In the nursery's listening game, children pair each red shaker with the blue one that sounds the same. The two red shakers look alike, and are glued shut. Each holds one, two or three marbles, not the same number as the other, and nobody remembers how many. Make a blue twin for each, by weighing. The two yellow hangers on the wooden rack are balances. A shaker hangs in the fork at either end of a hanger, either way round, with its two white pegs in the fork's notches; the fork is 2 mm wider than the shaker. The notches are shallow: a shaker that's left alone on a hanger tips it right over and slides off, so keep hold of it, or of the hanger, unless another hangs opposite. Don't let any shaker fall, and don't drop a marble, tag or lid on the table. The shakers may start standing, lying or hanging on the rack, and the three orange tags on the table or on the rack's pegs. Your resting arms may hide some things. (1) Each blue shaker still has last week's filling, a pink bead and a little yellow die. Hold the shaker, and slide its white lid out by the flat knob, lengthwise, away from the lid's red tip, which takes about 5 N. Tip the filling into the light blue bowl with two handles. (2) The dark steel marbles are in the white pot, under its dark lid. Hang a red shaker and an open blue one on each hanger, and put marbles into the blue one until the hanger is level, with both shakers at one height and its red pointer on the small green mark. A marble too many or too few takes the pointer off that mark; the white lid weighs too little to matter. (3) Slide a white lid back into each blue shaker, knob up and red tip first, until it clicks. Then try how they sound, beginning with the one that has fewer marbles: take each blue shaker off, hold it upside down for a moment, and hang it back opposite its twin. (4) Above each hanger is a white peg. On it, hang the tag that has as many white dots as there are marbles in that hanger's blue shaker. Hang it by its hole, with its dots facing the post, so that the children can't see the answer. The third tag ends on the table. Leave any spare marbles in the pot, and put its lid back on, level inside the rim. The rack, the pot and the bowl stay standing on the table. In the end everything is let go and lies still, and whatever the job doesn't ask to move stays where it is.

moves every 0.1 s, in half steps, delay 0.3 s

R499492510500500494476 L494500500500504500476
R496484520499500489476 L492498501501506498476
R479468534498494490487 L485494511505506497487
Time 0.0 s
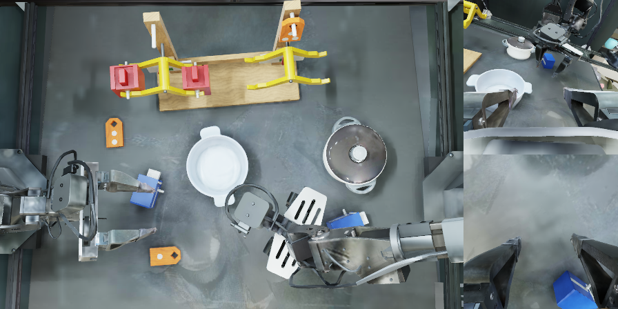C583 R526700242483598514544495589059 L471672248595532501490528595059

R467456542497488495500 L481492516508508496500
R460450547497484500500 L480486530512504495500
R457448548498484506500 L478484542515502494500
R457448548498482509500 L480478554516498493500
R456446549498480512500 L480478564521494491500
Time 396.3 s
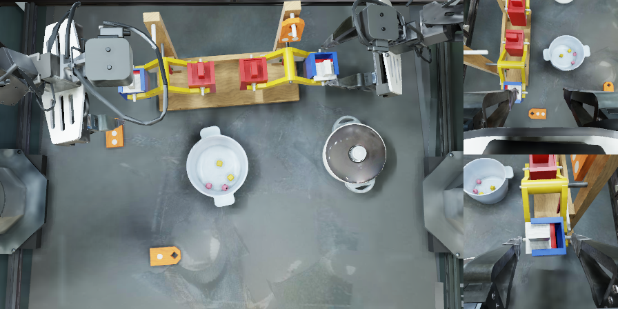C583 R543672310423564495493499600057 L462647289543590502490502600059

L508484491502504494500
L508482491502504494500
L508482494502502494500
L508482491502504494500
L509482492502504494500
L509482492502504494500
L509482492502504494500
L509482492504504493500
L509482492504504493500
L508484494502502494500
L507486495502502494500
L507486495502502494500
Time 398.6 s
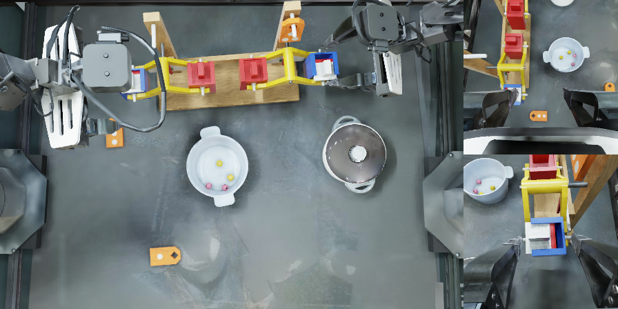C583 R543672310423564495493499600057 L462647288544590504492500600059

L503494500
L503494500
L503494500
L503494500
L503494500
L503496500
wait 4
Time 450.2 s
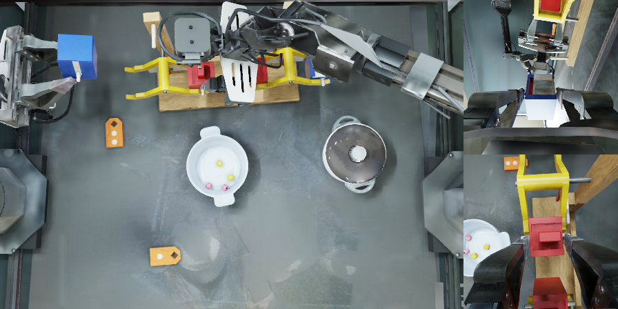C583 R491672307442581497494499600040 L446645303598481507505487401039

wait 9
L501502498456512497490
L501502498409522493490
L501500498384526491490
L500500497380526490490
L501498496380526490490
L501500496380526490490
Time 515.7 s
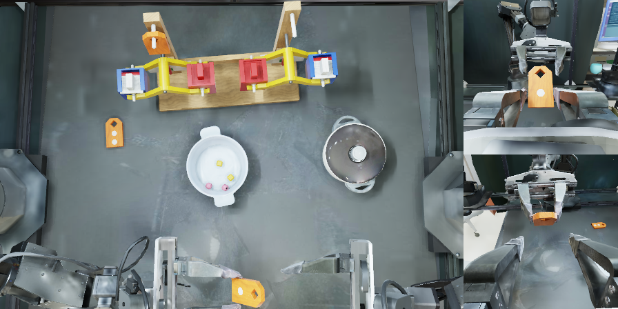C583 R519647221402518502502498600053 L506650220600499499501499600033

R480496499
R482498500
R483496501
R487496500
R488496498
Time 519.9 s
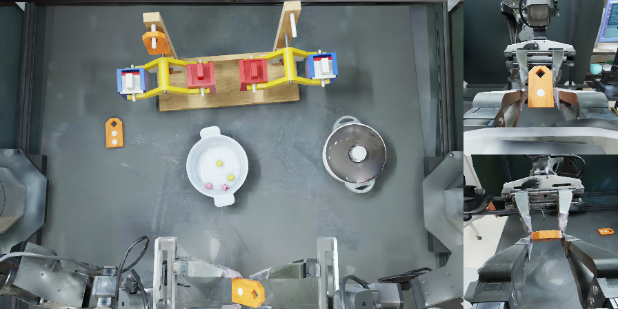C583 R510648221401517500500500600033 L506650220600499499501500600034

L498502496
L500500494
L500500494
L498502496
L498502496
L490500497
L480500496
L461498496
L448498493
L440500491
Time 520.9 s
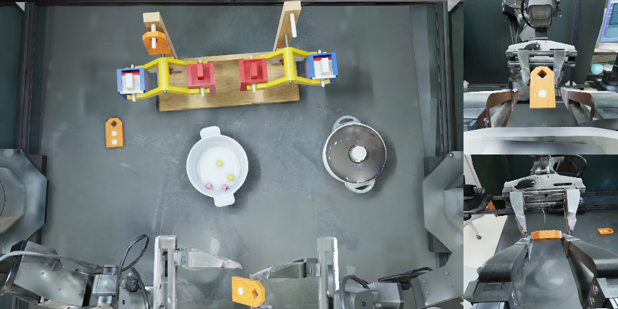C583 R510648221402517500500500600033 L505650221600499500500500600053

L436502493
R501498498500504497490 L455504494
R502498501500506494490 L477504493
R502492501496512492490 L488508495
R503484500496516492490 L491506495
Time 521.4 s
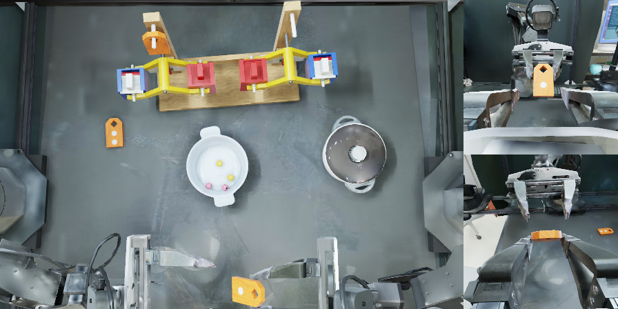C583 R510649221402518501501499600033 L495649221600499501499501600053

R501478517492526491490 L492504494
R499476536491534489490 L494506492
R497478556488538490490 L494506492
R497480563489538491490 L494506492
R497486568488538492490 L494506492
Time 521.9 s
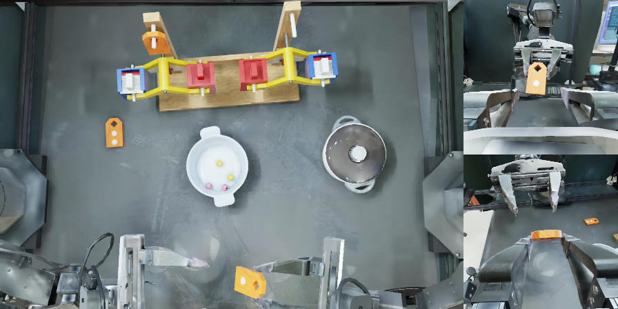C583 R510649224404524511511498599033 L494649222600499501499501600053

R496488576488538492490 L494506492
R496494576489536491490 L494506492
R498498574489534491490 L494506492
R499502572488534492490 L494506492
R502502572488534492490 L494506492
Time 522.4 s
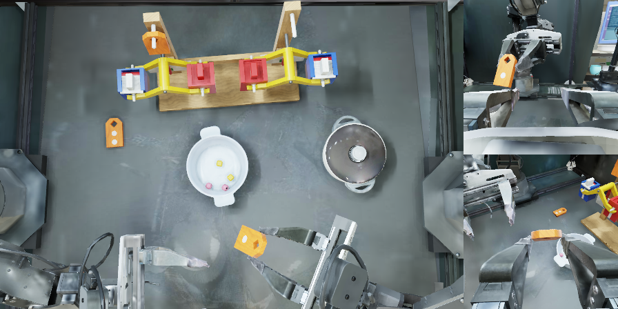C583 R511645239414534538542503591033 L494649222600498501499501600053

R503504571487534491490 L494506492
R505506572487532491490 L494506492
R506506570484532491490 L494506492
R509508570484532491490 L494506492
R510508569482532493490 L495506493
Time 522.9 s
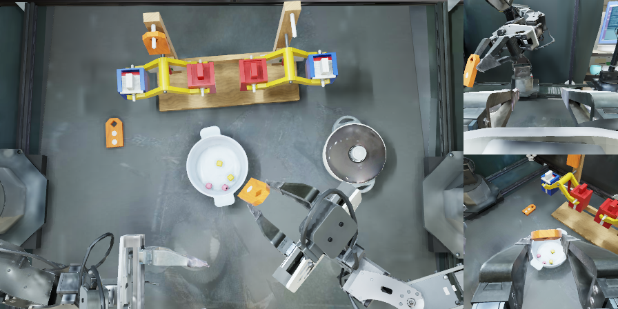C583 R512645256429543556564507576033 L494649222600498501499501600053

R511508567482530493490 L495504496
R513508568480530493490 L495504496
R514506570478530495490 L495504496
R516508568477530496490 L495504496
R516508568477530496490 L495504496
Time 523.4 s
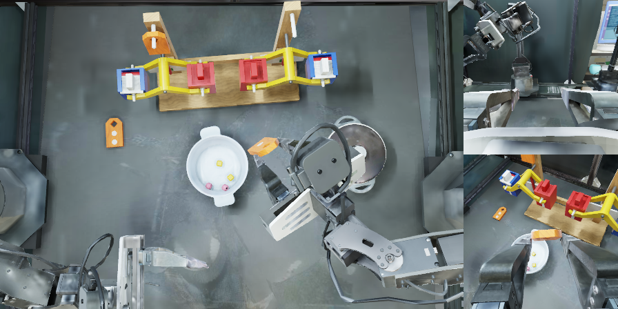C583 R516647272448555565582510557033 L494649221600499500500501600053

R515508565476530498490 L497504495
R516506568474530499490 L497504495
R517504567473530504490 L495504496
R515504563475528505490 L495504496
R506500542482518506490 L497504495
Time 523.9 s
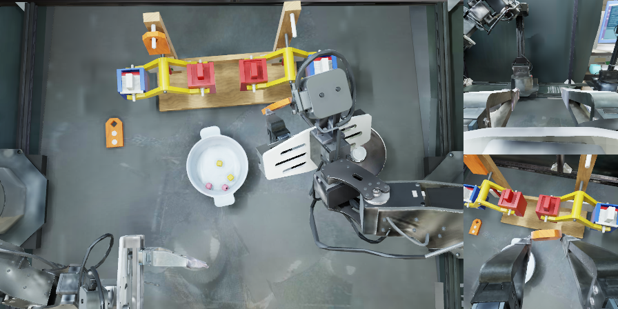C583 R521649288466569565593515533033 L494649221600499500500501600053

R504498535485514506490 L497504495
R500496531485512506490 L497502495
R501496533488512505490 L497502495
R503496531489510507490 L497502495
R499496523490508505490 L497504495
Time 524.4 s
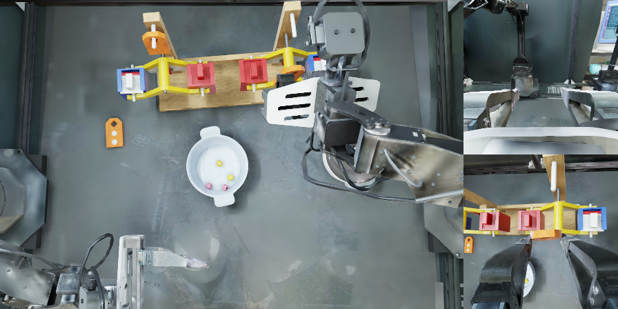C583 R525650298476577559597520514033 L494649221600499500500501600053

R496494517493506505490 L497502497
R493496518496502505490
R491496516
R490496515
R488496514
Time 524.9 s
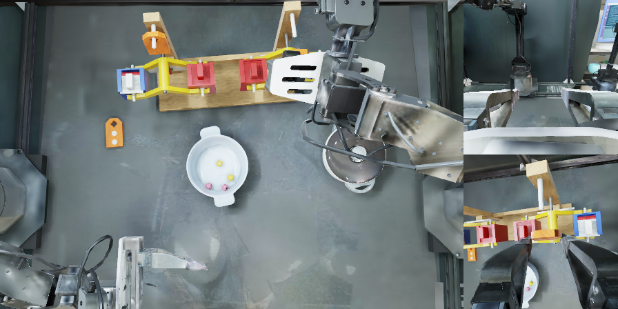C583 R527650304479582554597524503033 L493649221600499500500500600053

R487496515
R488496514
R489496509
R489494504
R490494502
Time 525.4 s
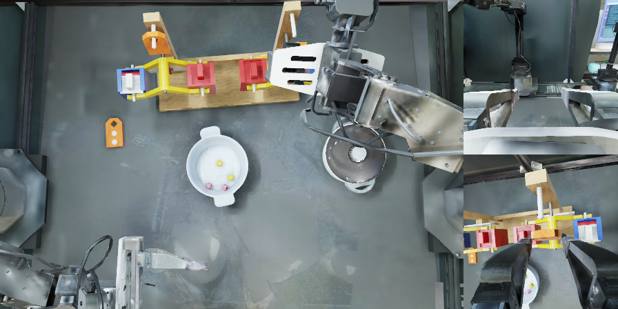C583 R527651307478582553597524503033 L493650221600499500500500600053

R490494502
R490494502
R490494502
R490494502
R490494502
R492496501
R496498502
R496498502
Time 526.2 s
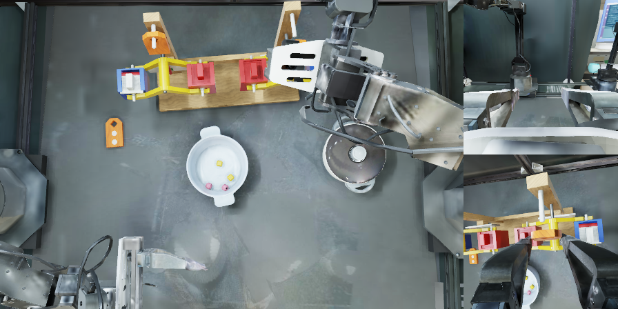C583 R526650307478582553597525503033 L493650221600499500500500600053

R496498502
R496498502
R496498502
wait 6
R500500503
R500500506
R501502508
R501500511
R499500510
R498500512
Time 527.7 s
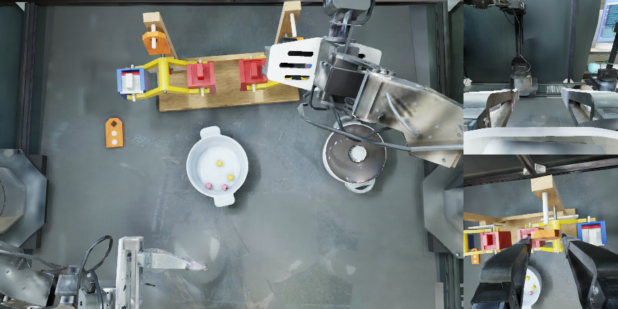C583 R525650308477581553597525504033 L493650221600499500500500600053

R498502512
R500502513
R500502513
R498502514
R498502509
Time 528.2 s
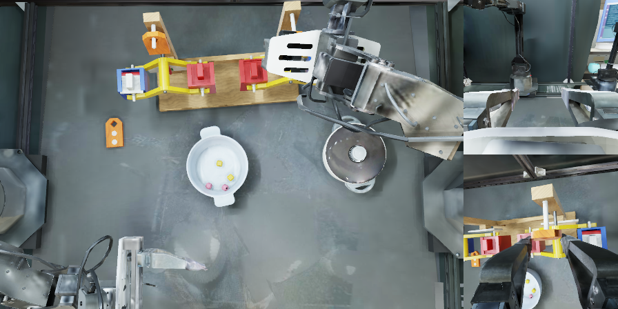C583 R525650311477581553597525504033 L493650221600499500500500600053

R499502510
R498502512
R499502510
R500500506
hold
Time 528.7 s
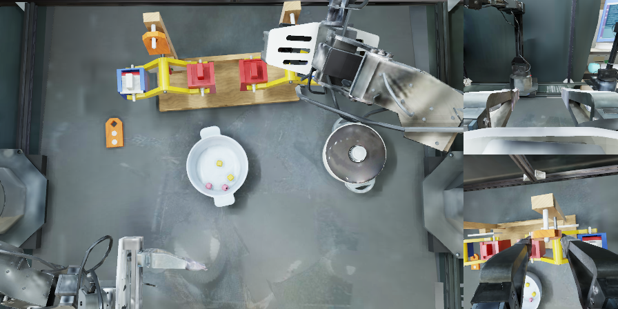C583 R525651314477581553597525504033 L493650221600499500500500600053

hold
hold
R500500500500502500515
R500500500500502500515
R500500500500500500513
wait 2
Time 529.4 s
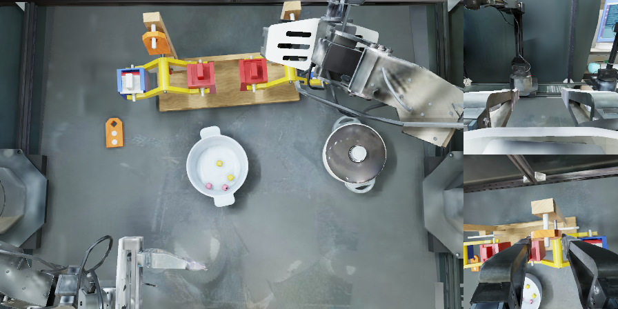C583 R525651315477581553597525503040 L493650221600499500500500600053

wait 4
R504492493
R505484488
R507470480
R509458474
R509452468
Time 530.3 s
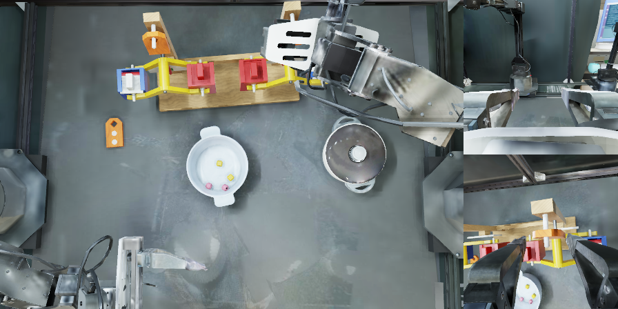C583 R525651315478582553597524503047 L493650221600499500500500600053

R510450467
R509460458501496498500
R510470451502492494500
R511472444501492496500
R513470438
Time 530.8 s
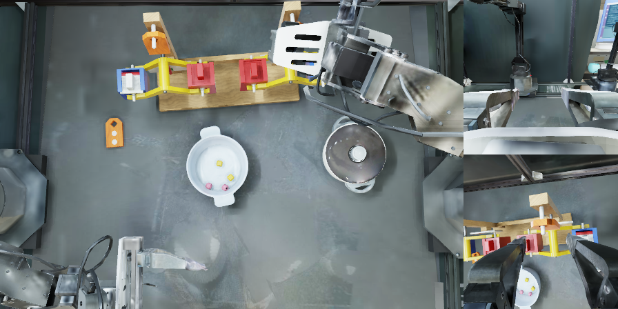C583 R528645310479582553597524502047 L493650221600499500500500600053

R516468438497498500500
R518472439496500502500
R515480458
R513482463497502503500
R512486468
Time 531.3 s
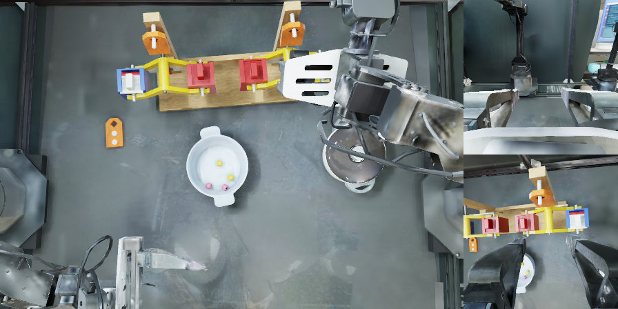C583 R530640299480583552598520506047 L493650221600499500500500600053

R510486467497502503500
R509488471
R509488477499502504500
R507492482
R506494484503502503500
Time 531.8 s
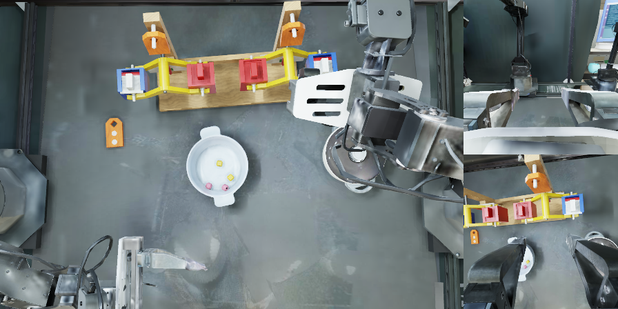C583 R532637292479584550598522504047 L493650221600499500500500600053

R507496482
R507496480506500502500
R508498481506500502500
R506500487
R505502491
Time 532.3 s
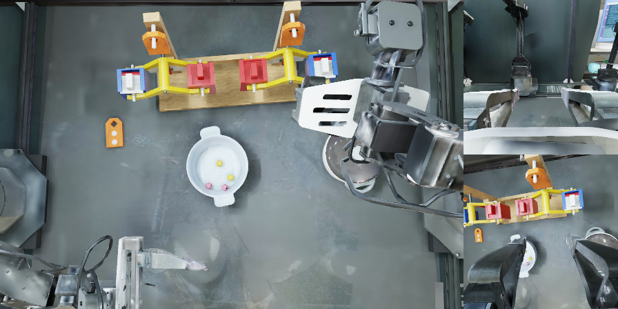C583 R533635289478583552597524503047 L493650221600499500500500600053

R507502495
R504504495
R504502495
R504502495
R504502495
R504502495
R504502495
R504502495
R504502495
R503502497
hold
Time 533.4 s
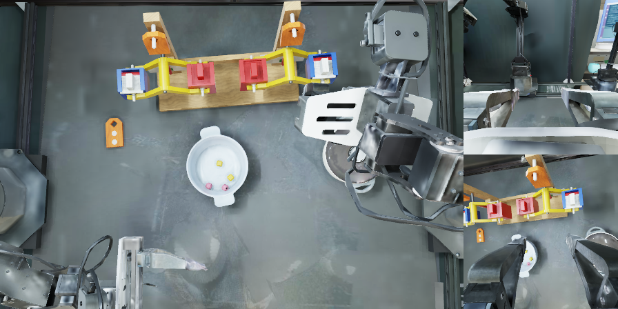C583 R533634288477581553597525503047 L493650221600499500500500600053

hold
hold
hold
hold
hold
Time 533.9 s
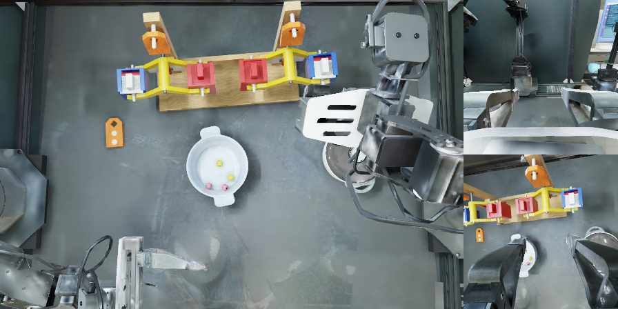C583 R534635288477581553597525503047 L493650221600499500500500600053

hold
hold
hold
hold
hold
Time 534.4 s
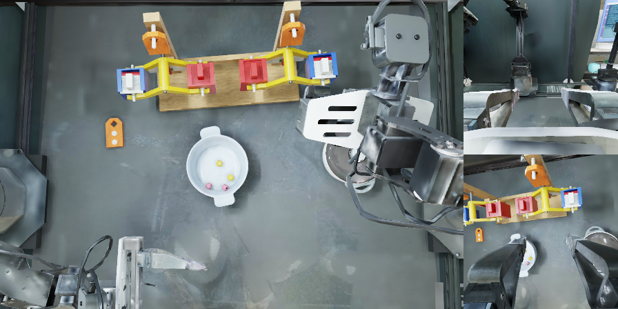C583 R534635287477581553597525503047 L493650221600499500500500600053

hold
hold
hold
hold
hold
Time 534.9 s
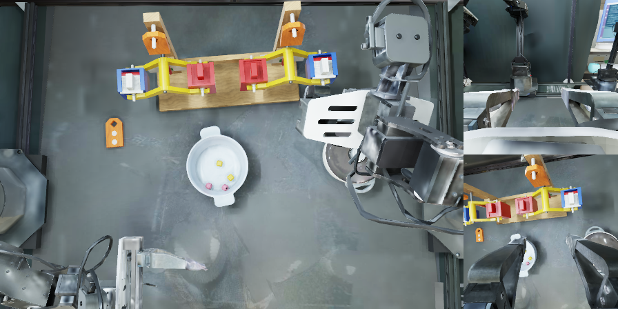C583 R534635287477581553597525503047 L493650221600499500500500600053

done
